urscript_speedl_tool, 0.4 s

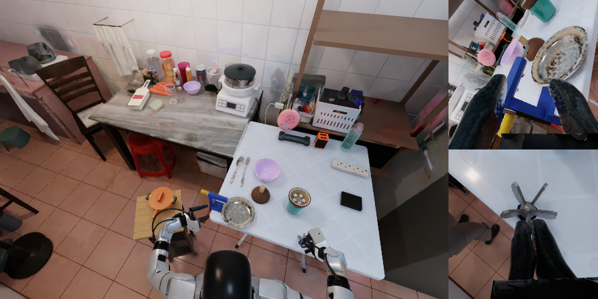R 345 951 261, -23 81 54, 94 4 34, 3. L -91 894 390, 89 17 43, 13 80 -59, 43. Camera 1034, -1 76 65, 100 2 0

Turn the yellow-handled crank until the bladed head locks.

speedl(in_tool([0.068, -0.058, 0.066, 0.15, 0.62, 0.75]), a=5) # right
rq_move(255) # right
speedl(in_tool([0.000, 0.000, 0.000, 0.00, 0.00, 0.00]), a=5) # left
rq_move(100) # left
